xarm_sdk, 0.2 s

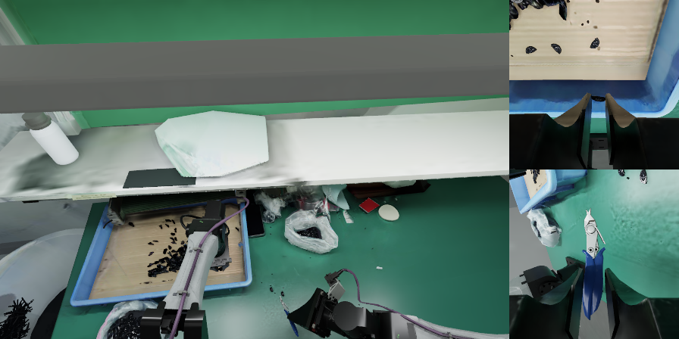R 101 -12 99, 54 65 -54, -19 -53 -83, 23. L 269 190 103, 18 -2 -98, -1 -100 2, 15. Camera -29 120 866, 67 -9 -73, -14 -99 0
right.set_servo_cartesian([101.0, -12.1, 98.9, -123.1, -9.2, -34.0])
right.set_gripper_position(228)
left.set_servo_cartesian([269.3, 190.4, 102.5, 179.0, -10.1, -0.5])
left.set_gripper_position(143)

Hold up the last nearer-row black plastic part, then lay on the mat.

right.set_servo_cartesian([101.0, -12.1, 98.9, -123.1, -9.1, -34.0])
right.set_gripper_position(0)
left.set_servo_cartesian([258.4, 146.0, 111.7, 179.1, -7.0, 3.3])
left.set_gripper_position(0)
